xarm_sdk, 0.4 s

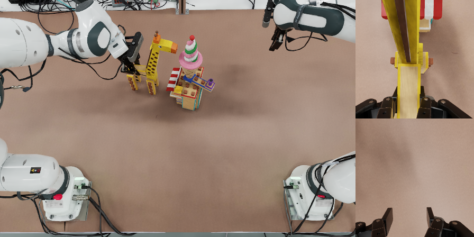R 580 -396 204, 0 0 -100, 96 -30 0, 57. L 478 214 159, -10 -34 -94, -96 27 0, 32. Camera -89 23 1038, 35 1 -94, 0 -100 -1
right.set_servo_cartesian([579.7, -395.6, 203.7, 179.9, -0.3, 72.8])
right.set_gripper_position(544)
left.set_servo_cartesian([478.2, 214.1, 159.2, 179.7, -20.6, -105.5])
left.set_gripper_position(302)

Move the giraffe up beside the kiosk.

right.set_servo_cartesian([579.7, -395.6, 203.7, 179.9, -0.3, 72.7])
right.set_gripper_position(538)
left.set_servo_cartesian([479.2, 207.9, 163.4, 179.9, -20.3, -105.5])
left.set_gripper_position(3)
